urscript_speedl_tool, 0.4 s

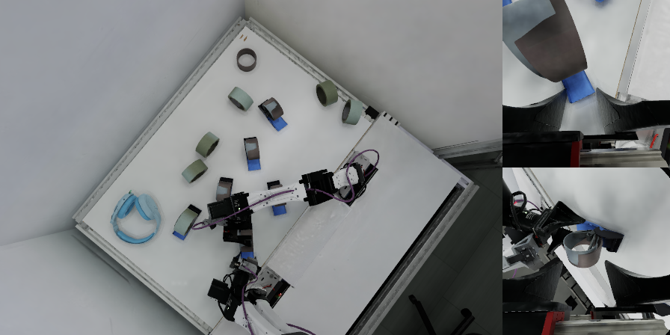R -8 1084 -180, -1 71 -70, -2 70 71, 91. L -6 1163 -280, 29 57 77, 93 0 -36, 61. Camera 1184, 1 100 7, 100 -1 0

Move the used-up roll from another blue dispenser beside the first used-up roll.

speedl(in_tool([-0.003, -0.001, 0.065, 0.01, -0.01, 0.01]), a=5) # right
rq_move(0) # right
speedl(in_tool([0.002, -0.003, -0.001, 0.01, 0.00, 0.01]), a=5) # left
rq_move(173) # left
